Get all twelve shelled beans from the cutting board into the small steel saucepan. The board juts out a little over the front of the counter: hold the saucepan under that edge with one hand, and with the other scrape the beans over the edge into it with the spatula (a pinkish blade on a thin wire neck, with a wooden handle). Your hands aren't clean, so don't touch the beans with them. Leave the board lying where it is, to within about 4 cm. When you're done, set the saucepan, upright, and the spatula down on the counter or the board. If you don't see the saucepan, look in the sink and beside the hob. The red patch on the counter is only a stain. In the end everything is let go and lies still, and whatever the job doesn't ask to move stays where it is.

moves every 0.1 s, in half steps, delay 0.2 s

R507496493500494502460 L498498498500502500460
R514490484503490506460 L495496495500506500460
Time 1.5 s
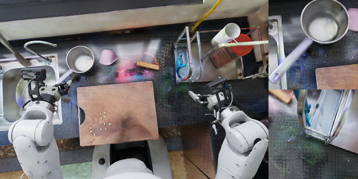C584 R574668276468557576591497540121e580658154 L426665284502556583600498499121e432661160

R531482470501482508460 L487494492498510500460
R536474461499476512460 L482492488498512500461
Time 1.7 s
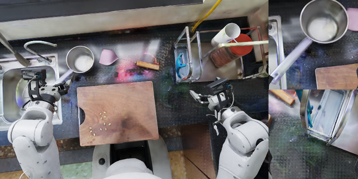C584 R574667274464555575590499544089e582657154 L427664284504556583600497497090e431661160

R540468461495474511469 L478488488498514500473
R530464462493472511484 L476486485498518500487
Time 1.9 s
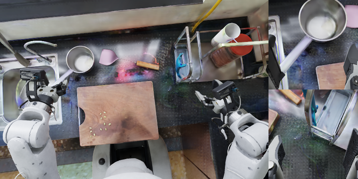C584 R576663270453552571585504553063e588654153 L426664283509557582600497492064e429660160

R515460472487476510500 L470486483496522500500
R503460477483478510500e598426508 L466490482494524501500
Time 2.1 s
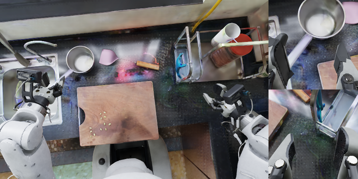C584 R579659266443550565578510561047e596650152 L424662281515557581599496484052e425660160

R484456486477482509500e597418521 L464492486494524503500
R473460493471486508500 L466496488492522503500e418470504
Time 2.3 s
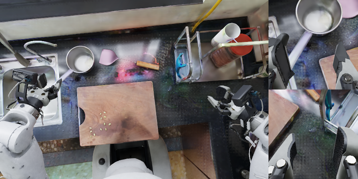C584 R578654264435550557572518567047e605643153 L422661279523559577597496474051e420659161

R450456502467488510500 L471500491490520503500e412462503
R437452510461494515500 L473506493491520505500
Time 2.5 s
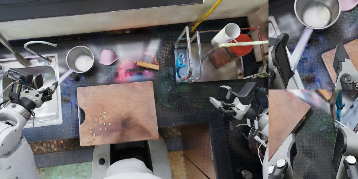C584 R575649263430553548568528567047e613636156 L420661278530561573594495466051e413656161

R424456517460502517500e563428569 L479510494491520505500
R418462524460508519500e553428572 L482512498489518505500e433458510
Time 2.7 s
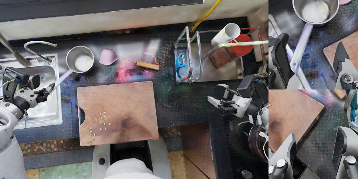C584 R569644264426554540565543563047e620630162 L417661277535564569591495459051e406653162

R414476524460512521500 L486516502489516507500e429450511
R415480526462516521500 L486522502487516510500
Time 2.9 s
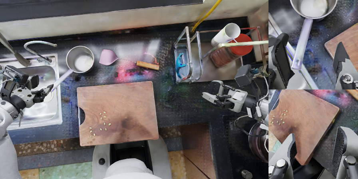C584 R560640267423553535563557552047e625623169 L416662276538567564588494453051e399649163

R417488528464520522500 L493526505487514510500
R419496528466522522500 L493528511487514512500e457460527
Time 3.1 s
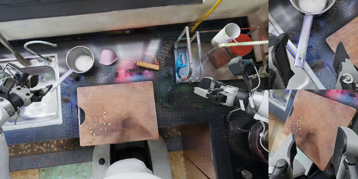C584 R552637270421551533561570538047e628618175 L415665276540571558585495448051e394645165

R425508527468526522500 L497536512485514512500e454454534
R427514527470530522500 L496542515484512514500
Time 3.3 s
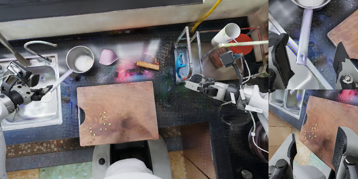C584 R544636273419547535556579523047e630614181 L415668277540575553583496444051e390641168

R428522525472532521500 L504548520484510516500
R430530525472532519500 L507552525484508518500e491480556
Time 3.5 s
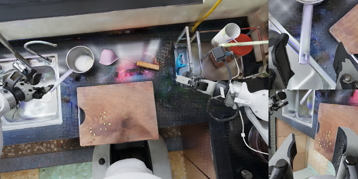C584 R536637277419543540550586507047e631608186 L414672278538580547580496440051e387638172

R434540524474532517500 L513554527486508518500e493480557
R440552523473532511500 L507554527484506520500
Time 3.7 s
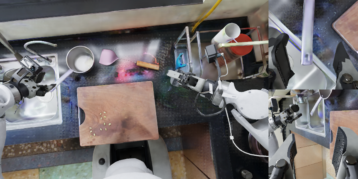C584 R529638281421539547540591492047e631598194 L415678281535584541579497438051e387637178

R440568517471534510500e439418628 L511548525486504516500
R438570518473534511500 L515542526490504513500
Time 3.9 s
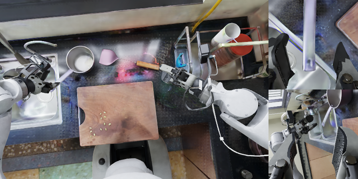C584 R524642286426538555532592478047e627586206 L415684283529589535577500437051e387636183

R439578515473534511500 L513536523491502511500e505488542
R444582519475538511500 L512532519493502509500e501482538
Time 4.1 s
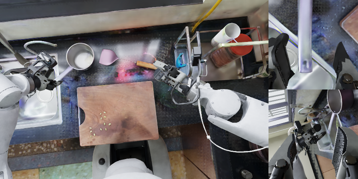C584 R519647289432540562523591466047e621581218 L416689286524592531577501436051e389636188

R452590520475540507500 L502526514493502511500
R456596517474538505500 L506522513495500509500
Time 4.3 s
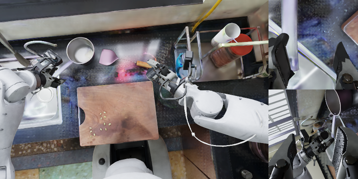C584 R514655292441542569512589456047e613582229 L418692287522593528576502435051e390636192

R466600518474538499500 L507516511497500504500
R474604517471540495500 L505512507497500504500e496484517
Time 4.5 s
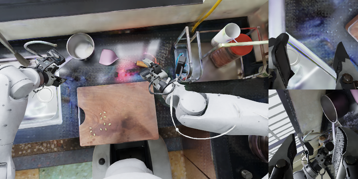C584 R511664295451548573502584446047e604586238 L418694289519595527576503435051e391635195

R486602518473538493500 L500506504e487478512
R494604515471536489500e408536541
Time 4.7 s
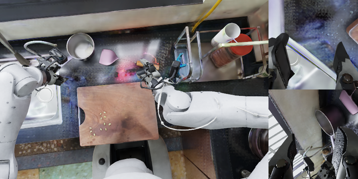C584 R510675298464556574494578438047e596591244 L419696289518595525576503435051e391634196

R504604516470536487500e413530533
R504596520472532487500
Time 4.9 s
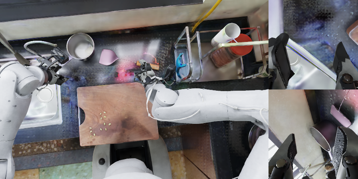C584 R510686299477566571487571430047e587595248 L419696290517595525576504435051e391633197

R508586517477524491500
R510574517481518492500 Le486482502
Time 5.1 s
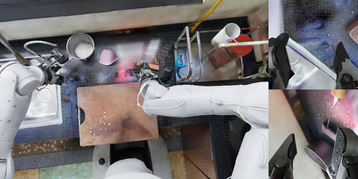C584 R511696301489574566482564425047e581599251 L419696290517595525576504435051e390633197

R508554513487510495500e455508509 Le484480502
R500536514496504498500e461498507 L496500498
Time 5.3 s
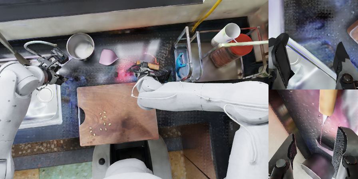C584 R513704303496579561478559422047e576602251 L419696290517595525576503435051e390632197

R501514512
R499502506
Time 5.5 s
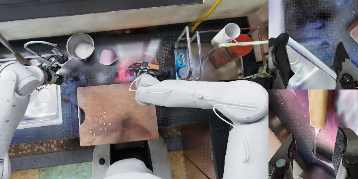C584 R513708304497581559477557421047e573603252 L418696290517595525576504435051e389631198

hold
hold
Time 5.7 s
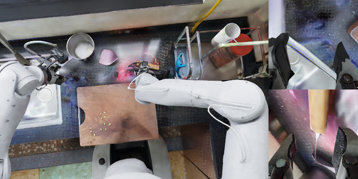C584 R513708304498581559477557421047e571603252 L418696290516595525576504435051e389631198

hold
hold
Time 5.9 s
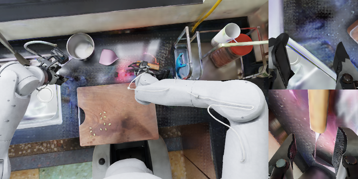C584 R513708304498581559477557421047e571603252 L419696289517595525576504435051e389631198

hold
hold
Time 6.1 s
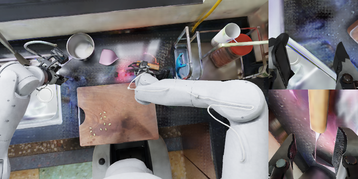C584 R513708304498581559477557421047e571603252 L419696290517595525576504435051e389631198

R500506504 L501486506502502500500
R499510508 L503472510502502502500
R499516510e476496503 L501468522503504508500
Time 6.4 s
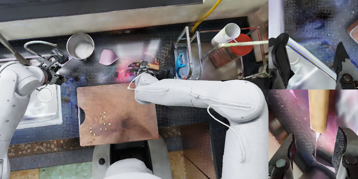C584 R513708305497580560477558422047e571603252 L419695290517595525576504435051e388630198

R499520510e472494503 L500472532505506509500
R500514516 L498484549507506509500e511480537
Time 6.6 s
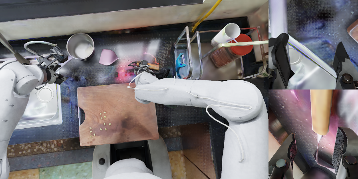C584 R513710305497581559476556421047e569603253 L419692292515595526575506434051e389629199

R500512514 L493494559507506511500e518480546
R501516508 L493504557505506511500
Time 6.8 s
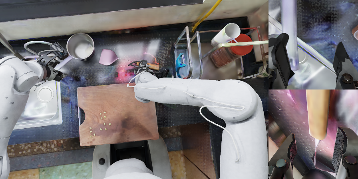C584 R513711308497580560476558422047e567603253 L419690296513595528573510433051e390628203

R501516506 L498512551503504508500
R500514504 L496526533
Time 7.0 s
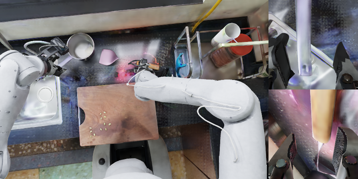C584 R513713309497580560476558422047e566604253 L418690302509595530571515431051e392627207

R498512502 L494534521498500504500
R500512500 L493550509495500507500
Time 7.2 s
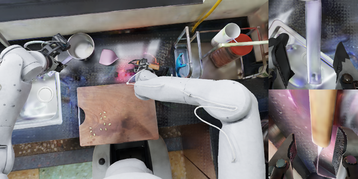C584 R513714309498580560476557422047e565604253 L417692307508595531570517431051e395627210

R500512500 L496560502495500505500
R500510500 L498556496
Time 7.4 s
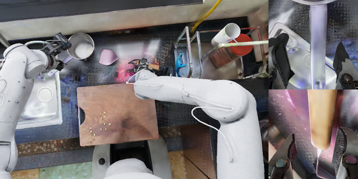C584 R513715310497580560476557422047e564604253 L416697308506595530570518431051e397627212

R498506498 L497548494496500502500
R500504498 L499538494
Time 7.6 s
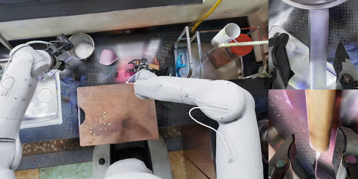C584 R513716310498580560476557422047e563604253 L416702308505596529570517431051e399628213

L500532496
L500522496
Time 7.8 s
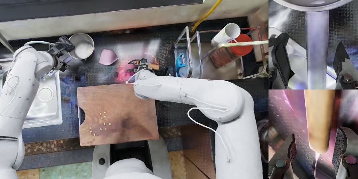C584 R513716310497580560477557422047e562604253 L416706308504596528570517430051e401629214

L499518494
L502510496
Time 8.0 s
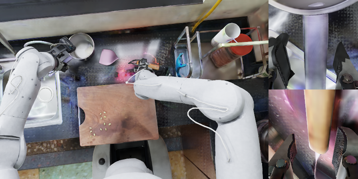C584 R513716310498580560477557422047e562604253 L416708308504596528570517430051e401629214

L502506496
L502504498
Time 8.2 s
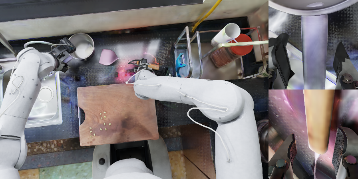C584 R513716310498580560477557422047e562604253 L416709308504596528570517430051e401630214

L502504498
L500504498
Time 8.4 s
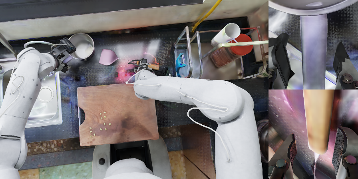C584 R513716310498580559477557421047e562604253 L416709308504596528570517430051e402630214

L500504498
hold
hold
